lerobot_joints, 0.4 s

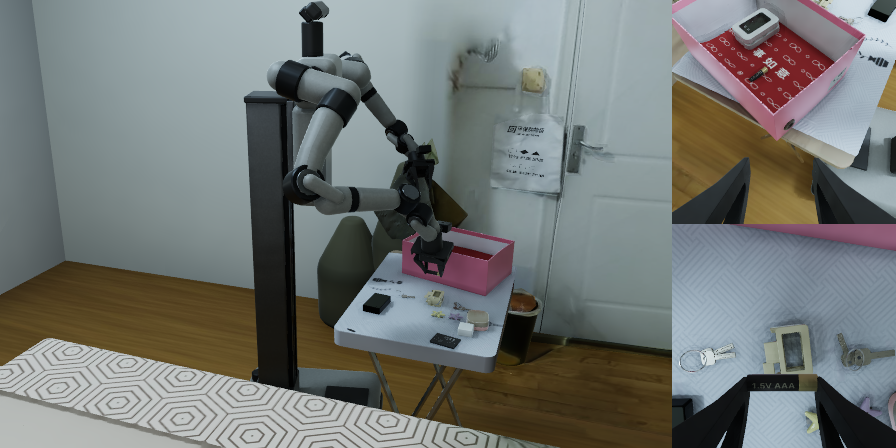R joints 16 49 -19 -128 -27 44 -59, 385 -164 99, 11 33 -94, 94 -35 -1, 41. L joints 9 96 -26 -108 35 -28 -42, 359 283 207, 22 -75 -62, -96 -28 -1, 39. Torso joints 706. Base. Camera 301 -1828 837, -11 93 -34, 99 11 0
{"right_j1.pos": 15.6, "right_j2.pos": 49.0, "right_j3.pos": -18.6, "right_j4.pos": -127.6, "right_j5.pos": -27.0, "right_j6.pos": 43.8, "right_j7.pos": -58.7, "right_grip.pos": 46, "left_j1.pos": 8.6, "left_j2.pos": 95.7, "left_j3.pos": -25.9, "left_j4.pos": -108.5, "left_j5.pos": 35.3, "left_j6.pos": -27.6, "left_j7.pos": -41.8, "left_grip.pos": 43, "t1.pos": 705.6, "forward.pos": 0.0, "left.pos": 0.0, "turn_left.pos": 0.0}

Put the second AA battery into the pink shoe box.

{"right_j1.pos": 9.3, "right_j2.pos": 42.9, "right_j3.pos": -25.9, "right_j4.pos": -127.5, "right_j5.pos": -31.4, "right_j6.pos": 52.3, "right_j7.pos": -60.2, "right_grip.pos": 34, "left_j1.pos": 8.6, "left_j2.pos": 95.7, "left_j3.pos": -25.9, "left_j4.pos": -108.5, "left_j5.pos": 35.3, "left_j6.pos": -27.6, "left_j7.pos": -41.8, "left_grip.pos": 45, "t1.pos": 705.6, "forward.pos": 0.0, "left.pos": 0.0, "turn_left.pos": 0.0}
